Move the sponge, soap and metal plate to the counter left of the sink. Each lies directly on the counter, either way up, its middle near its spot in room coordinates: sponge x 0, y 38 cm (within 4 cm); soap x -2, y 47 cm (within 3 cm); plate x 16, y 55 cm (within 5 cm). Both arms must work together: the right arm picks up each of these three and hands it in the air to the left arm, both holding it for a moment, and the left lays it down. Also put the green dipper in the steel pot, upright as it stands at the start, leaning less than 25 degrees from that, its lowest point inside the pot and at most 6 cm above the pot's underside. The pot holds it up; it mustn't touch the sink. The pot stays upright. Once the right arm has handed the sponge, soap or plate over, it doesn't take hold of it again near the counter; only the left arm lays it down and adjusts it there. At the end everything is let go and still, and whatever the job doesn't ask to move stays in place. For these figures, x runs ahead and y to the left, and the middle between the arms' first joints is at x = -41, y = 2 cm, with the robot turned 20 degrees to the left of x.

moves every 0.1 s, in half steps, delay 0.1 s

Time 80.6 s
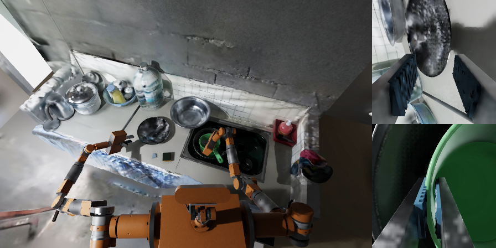C556 R529839421473596508545505589006e569780340 L403807429560559554456581461034e343761311

R500520500
R500512500
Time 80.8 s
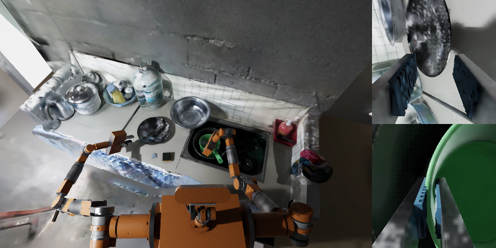C556 R529841421473596508545505589006e569780340 L403807429560559554456581461034e343761311

hold
hold
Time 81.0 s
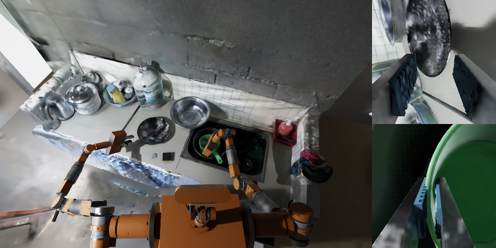C556 R529841421473596508545505589006e569780340 L403807429560559554456581461034e343761311

hold
R500498500499498498527
R500498500499500498527
R500498503500502500519
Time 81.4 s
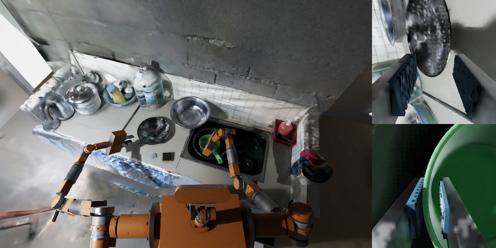C556 R529840422473596509544504590025e569780340 L403807429560559554456581461034e343761311

R502500499500500500506
R506480498
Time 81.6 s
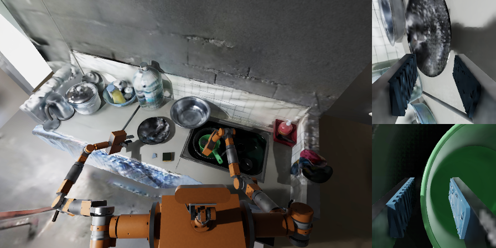C556 R529840422473596509544504590032e569780340 L403807429560559554456581461034e343761311

R510462497
R514448499
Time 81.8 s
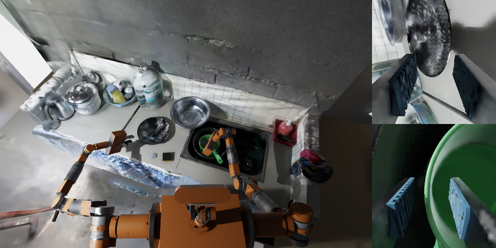C556 R530836421473596508544505590032e569780340 L403807429560559554456581461034e343761311

R518440496
R523418497
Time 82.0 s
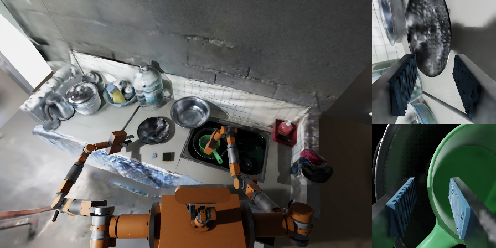C556 R532830420473596508544505590032e569779341 L403807429560559554456581461034e343761311

R528400496
R523416500
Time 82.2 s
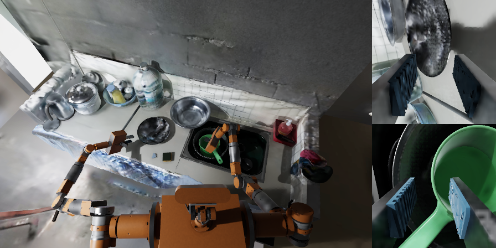C556 R535819419473596508543505590032e570778343 L403807429560559554456581461034e343761311

R516442500
R508472501
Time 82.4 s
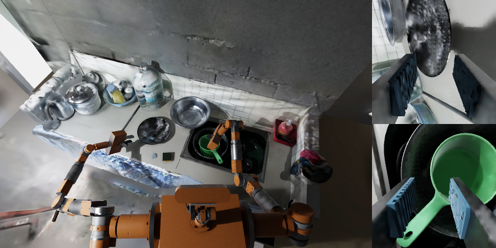C556 R537813419473596508543505590032e570777344 L403807429560559554456581461034e343761311

R503494500
hold
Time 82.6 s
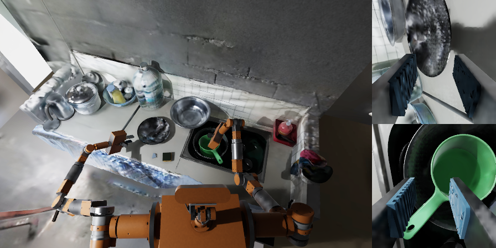C556 R537812419473596509544504590032e570776345 L403807429560559554456581461034e343761311

hold
hold
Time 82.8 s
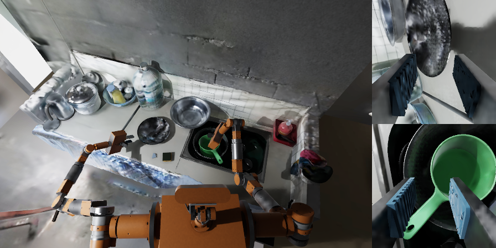C556 R537812419473596509544504590032e570776345 L403807429560559554456581461034e343761311

hold
hold
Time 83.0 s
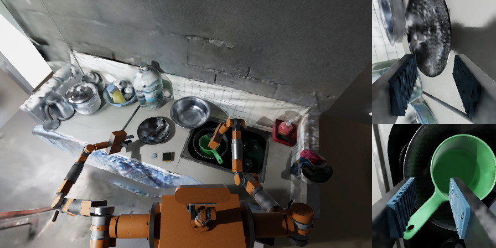C556 R537812419473596509544504590032e570776345 L403807429560559554456581461034e343761311

hold
hold
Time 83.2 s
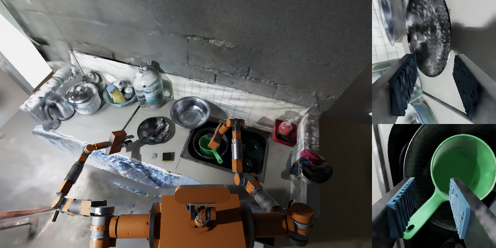C556 R537812419473596509544504590032e570776345 L403807429560559554456581461034e343761311

hold
hold
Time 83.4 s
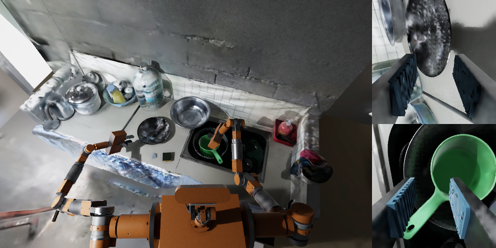C556 R537812419473596509544504590032e570776345 L403807429560559554456581461034e343761311

hold
hold
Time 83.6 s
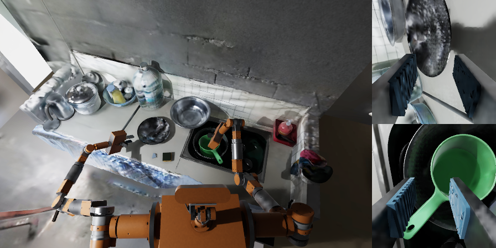C556 R537812419473596509544504590032e570776345 L403807429560559554456581461034e343761311

hold
hold
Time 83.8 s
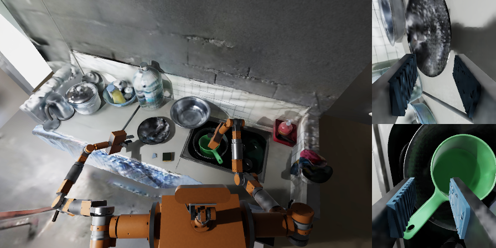C556 R537812419473596509544504590032e570776345 L403807429560559554456581461034e343761311

done
